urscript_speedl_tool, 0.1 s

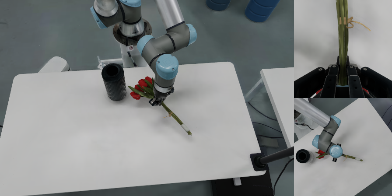R 72 885 410, 0 100 0, -74 0 -68, 12. Camera 976, 1 90 44, 100 -1 0

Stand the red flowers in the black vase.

speedl(in_tool([0.001, -0.002, -0.107, -0.01, 0.02, 0.00]), a=5)
rq_move(255)
